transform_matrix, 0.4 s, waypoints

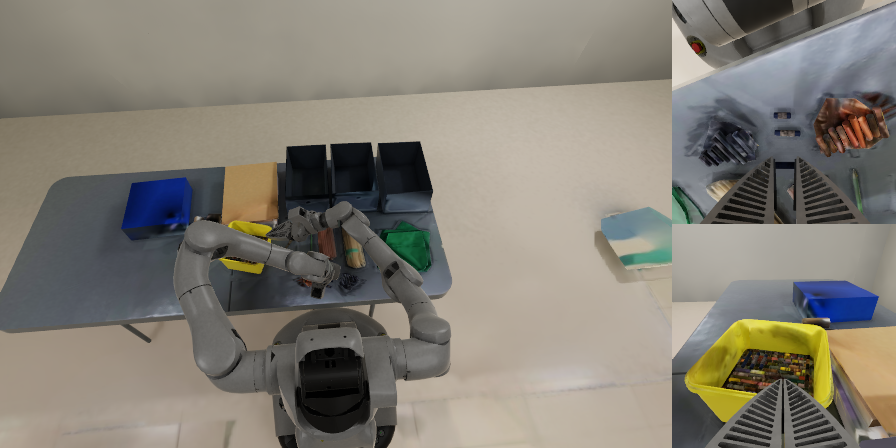R 592 211 124, 8 89 -45, 100 -9 1, 0. L 448 -18 53, 39 -14 -91, 34 94 0, 19. Camera -184 -6 1325, 56 -3 -83, -7 -100 -1
right matrix: 0.032 0.996 0.082 0.592 0.449 -0.088 0.889 0.211 0.893 0.008 -0.451 0.124; gripper: 0.000
left matrix: -0.854 0.340 0.394 0.448 0.310 0.940 -0.142 -0.018 -0.419 0.001 -0.908 0.053; gripper: 0.019

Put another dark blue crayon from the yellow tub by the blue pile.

right matrix: 0.029 0.996 0.080 0.592 0.449 -0.084 0.890 0.211 0.893 0.010 -0.450 0.124
left matrix: -0.852 0.344 0.395 0.448 0.312 0.939 -0.145 -0.021 -0.421 0.001 -0.907 0.029; gripper: 0.014
